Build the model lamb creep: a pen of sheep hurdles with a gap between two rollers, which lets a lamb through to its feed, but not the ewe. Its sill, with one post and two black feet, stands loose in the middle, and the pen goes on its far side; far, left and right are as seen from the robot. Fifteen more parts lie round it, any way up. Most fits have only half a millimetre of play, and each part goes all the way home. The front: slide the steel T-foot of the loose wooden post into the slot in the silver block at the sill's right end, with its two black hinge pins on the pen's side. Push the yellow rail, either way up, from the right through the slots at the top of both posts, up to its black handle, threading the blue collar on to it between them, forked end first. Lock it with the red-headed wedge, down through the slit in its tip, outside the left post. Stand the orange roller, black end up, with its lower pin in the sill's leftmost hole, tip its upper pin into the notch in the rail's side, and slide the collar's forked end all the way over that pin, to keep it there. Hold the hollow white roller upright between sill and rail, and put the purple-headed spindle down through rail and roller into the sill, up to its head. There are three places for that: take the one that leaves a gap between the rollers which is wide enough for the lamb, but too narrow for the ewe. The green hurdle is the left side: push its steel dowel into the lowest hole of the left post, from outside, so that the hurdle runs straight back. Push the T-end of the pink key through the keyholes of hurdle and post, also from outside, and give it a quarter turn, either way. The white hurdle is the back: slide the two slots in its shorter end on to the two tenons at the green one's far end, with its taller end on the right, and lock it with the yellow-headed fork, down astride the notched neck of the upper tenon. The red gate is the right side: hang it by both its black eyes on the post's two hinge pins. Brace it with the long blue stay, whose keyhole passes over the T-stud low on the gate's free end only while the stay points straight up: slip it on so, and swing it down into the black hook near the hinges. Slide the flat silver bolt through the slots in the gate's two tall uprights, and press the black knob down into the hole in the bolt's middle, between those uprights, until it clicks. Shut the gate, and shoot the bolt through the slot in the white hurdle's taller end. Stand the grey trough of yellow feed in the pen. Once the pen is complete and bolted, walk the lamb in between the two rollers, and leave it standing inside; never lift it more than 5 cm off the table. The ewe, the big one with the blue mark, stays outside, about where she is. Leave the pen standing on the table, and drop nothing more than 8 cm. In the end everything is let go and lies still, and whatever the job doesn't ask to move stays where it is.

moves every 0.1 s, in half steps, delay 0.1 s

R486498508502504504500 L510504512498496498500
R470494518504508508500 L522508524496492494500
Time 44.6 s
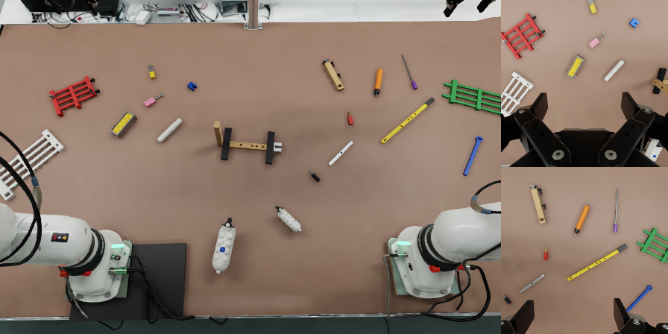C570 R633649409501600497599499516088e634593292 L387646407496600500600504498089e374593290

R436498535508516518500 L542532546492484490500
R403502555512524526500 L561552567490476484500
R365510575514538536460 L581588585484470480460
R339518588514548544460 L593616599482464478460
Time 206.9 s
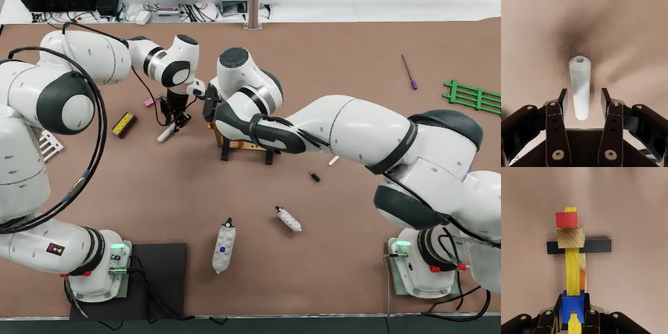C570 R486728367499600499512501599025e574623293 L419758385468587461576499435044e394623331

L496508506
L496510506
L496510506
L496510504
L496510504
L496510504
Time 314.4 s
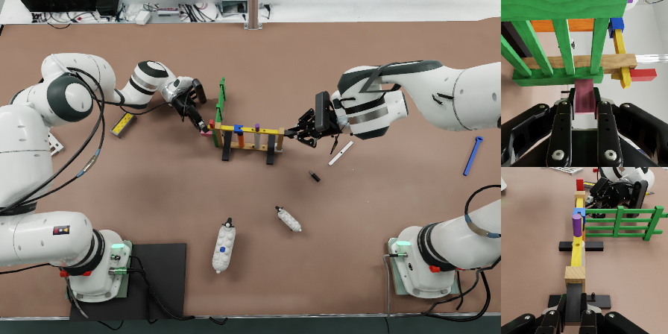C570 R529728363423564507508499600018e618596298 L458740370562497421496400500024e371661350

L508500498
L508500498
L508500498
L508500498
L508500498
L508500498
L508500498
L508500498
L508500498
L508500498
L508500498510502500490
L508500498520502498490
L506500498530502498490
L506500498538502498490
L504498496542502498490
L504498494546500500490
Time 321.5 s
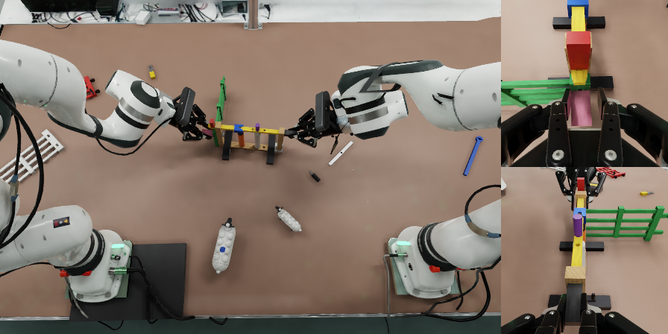C570 R529728363423564507508499600018e618596298 L461739369569572490487499401036e374602312

R508500498500500500516 L428464505500500506500
R508500498500500500516 L416464499498500508500
R508500498500500500516 L382470491494498514512
R508500498500500500510 L354476485490496522512
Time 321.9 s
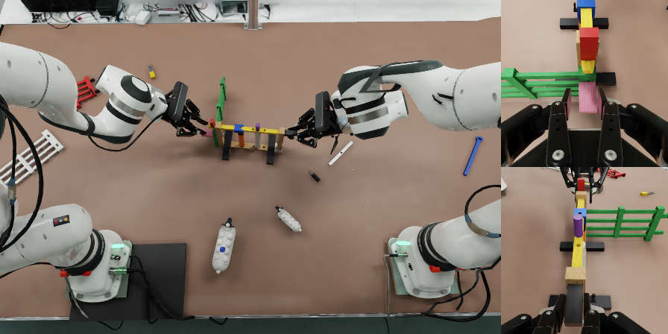C570 R529728363423563507508499600029e618596298 L455734372570571492488500401036e373600308

R508490500 L316486478484490530511
R508478502 L290492474478486536500
R506464504 L274500470476482542500
R508456502 L268506468474478546500
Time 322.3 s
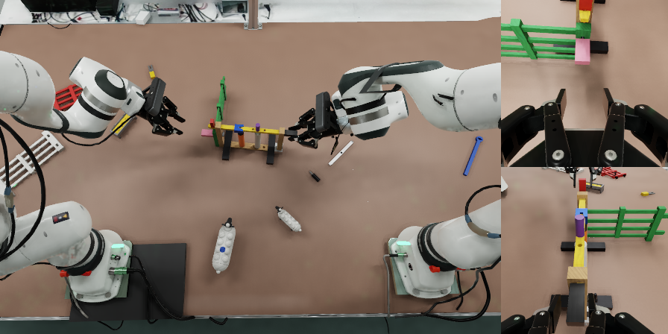C570 R529727362423563507508499600034e618596297 L433733372562578489493492401048e373596299

R508446500 L270510468474474548500
R510438498 L274514466474472548500
R508418502492508500500 L276516466474470550500
R508400506488514500500 L278516466474470550500
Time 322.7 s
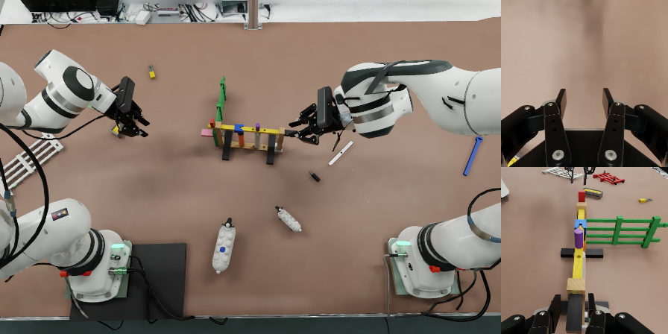C570 R529720363422563507508499600034e620594291 L401736370546588486508481402048e371594294

R504390516476532506500 L278516466476468550500
R502388526466546510500 L278516466478468550500
R502398528458556516500 L278514470482466552500
R502408530454562518500 L280516476484466552500
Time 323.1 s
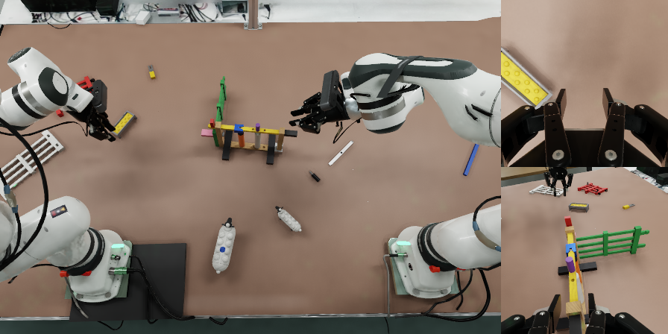C570 R528705366421560512523512597034e623591281 L370739367527595482528474408048e367594293

R500418534452566520500 L280518482488466552500
R500422538450568522500 L282524484490466550500
R496424536452566524500 L280528486492466548500
R492424536454564526500 L280532486494466546500
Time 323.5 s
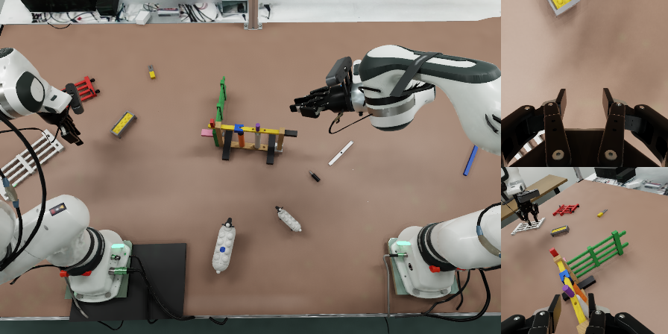C570 R528693371420556522548538579034e626591273 L339741364505598479549479415048e362594293

R488426536456560528500 L282532488496468544500
R488426538456558530500 L286532488496470542500
R488430538458556532500 L308530488498474536500
R488434540458554532500 L328528490498478532500
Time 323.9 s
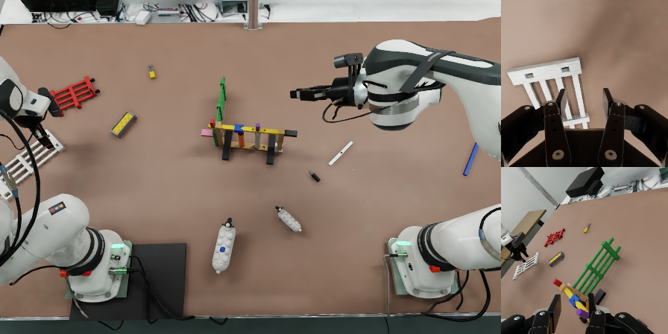C570 R528683375420551533560561552034e627590269 L310744362489597478565490425048e354598298

R488440540458552534500 L356530491498484526500
R486444542456552536500 L374530489498488524500
R486458542460548534500 L406536489498492518500
R488472540464544530500 L428540487498494514500
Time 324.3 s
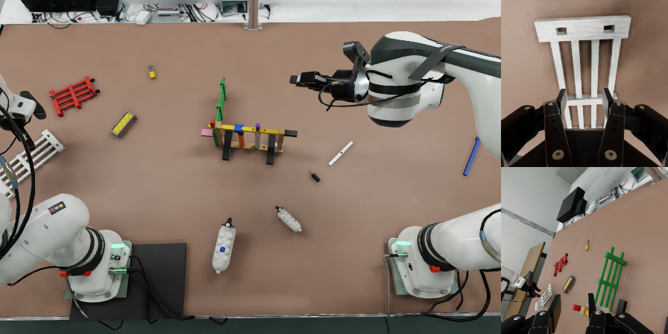C570 R527675379421544542556580522034e628590268 L292748361481595476572497430048e347602303

R488486530474530520500 L450530488498496510500
R490498524484518510500 L460520490498498510500
R488502518490510504500 L464508490498500508500
R490504518492508500500 L466500490498500508500
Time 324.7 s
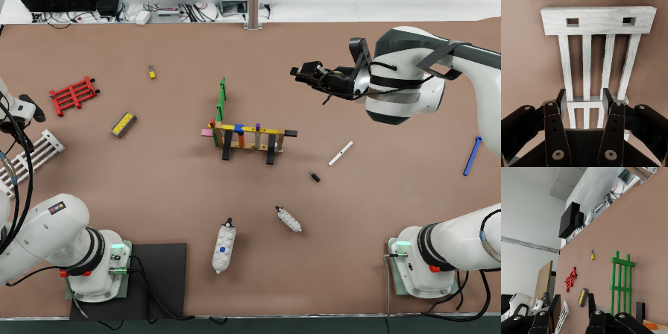C570 R526672381422541547549587507034e628590268 L289753361480595476573498431048e344604306

R490504518492508500500 L466498488498500508500
R490504518494508500500 L468498488498500508500
R488504514494506500500 L472500488498500508500
R490506510 L482502492
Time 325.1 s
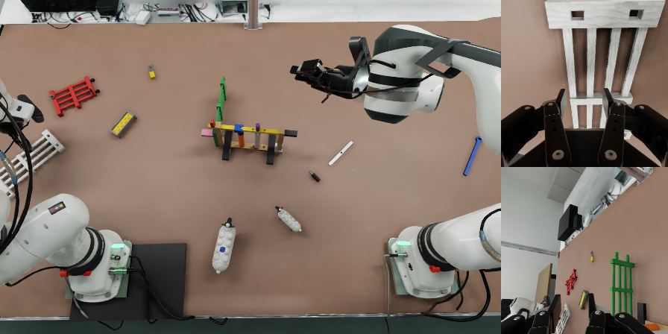C570 R526672383423541549549587504034e627590269 L286752360478594476573500431048e344604306

R494504506 L492502496
hold
hold
R504496496
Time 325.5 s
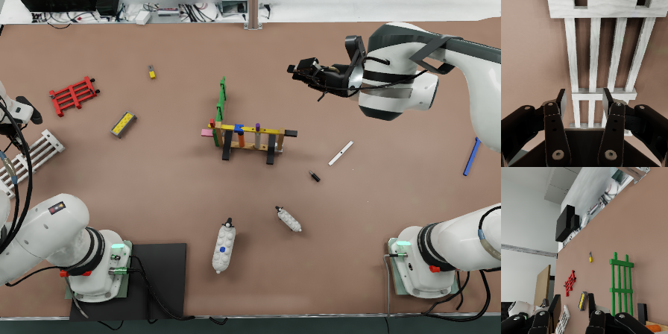C570 R525673384424542549549587501034e626591272 L285752360476594475573501432048e343605306

R504496496
R504496496
R504496496
R504496496
R504496496
R504496496
R504496496
R504496496 L500512500
R504498496 L498522498
R504500496 L496532496
R504502496 L494538494
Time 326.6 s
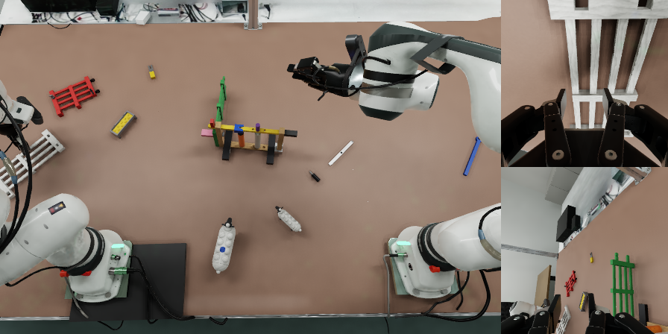C570 R525672384424542549549587502034e626591271 L285754360476594475573501431048e343605306

R504504496 L492536494
R502502498 L492532496
L494522498
L494512500
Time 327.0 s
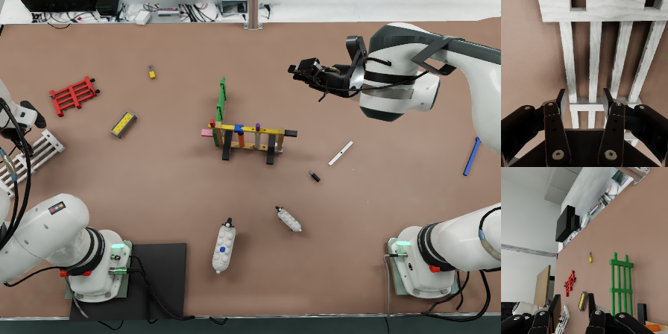C570 R525673384424542549549587502034e626591271 L284759359476594475573501431048e341607308

L496506500
L496502500
L496502500
L496504500
L496504500
L496506500
L496506498
L496506498
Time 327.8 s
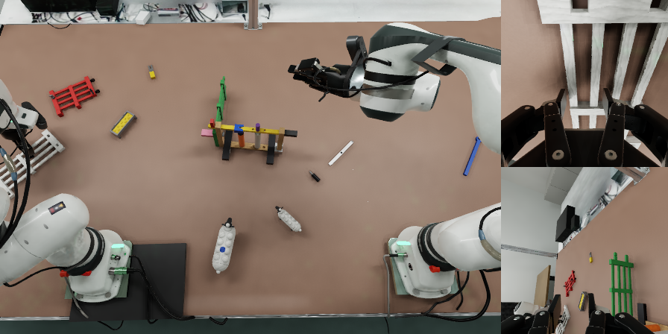C570 R525673384424542549549587501034e626590271 L284760359476594475573501431048e340608309

L496506498
L498504500
L498504500
hold
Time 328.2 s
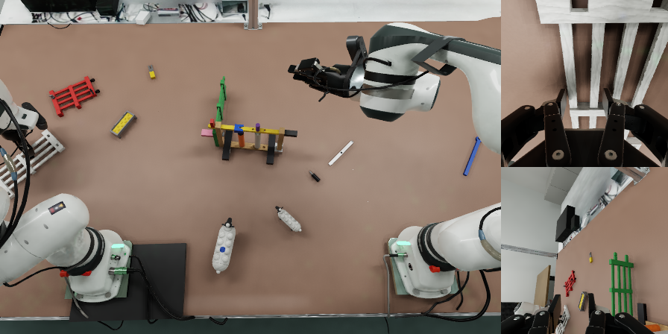C570 R525673384424542549549587501034e626590271 L284761359476594475573501431048e339609310

L498502500500500500460
L498502500500500500460
L498500500500500500460
L500500500500500500463
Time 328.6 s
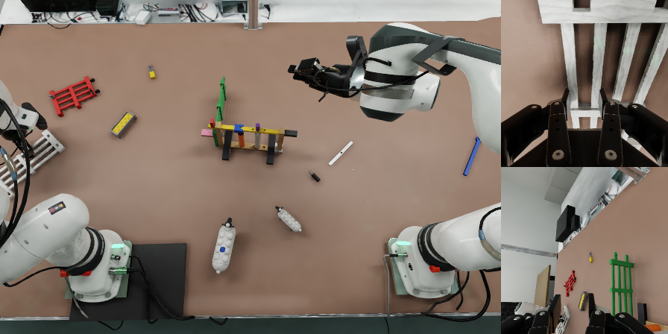C570 R525673384424542549549587502034e626590271 L283761359476594475573501431037e339609310

L500500500500500500463
L500500500500500500463
hold
hold
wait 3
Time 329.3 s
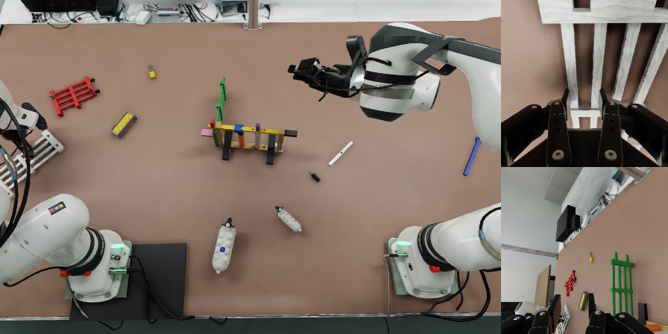C570 R525673384424542549549587502034e626590271 L283761359476594475573501431037e340609310

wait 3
L502484500
L504466502
L528442518500498498490
L552420534500496496490
L599408561498492494490
L635404581498492492490
L663408590498490490490
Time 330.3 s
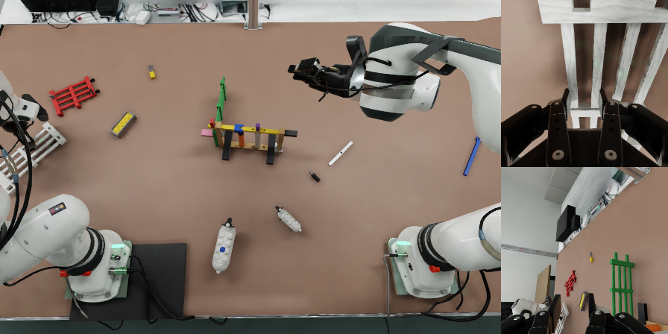C570 R525673384424542549549587502034e626590271 L289754366477594476575501433037e343606309

L675414590498486488490
L679420582496484486490
L679422576496482486490
L679420568496480484490
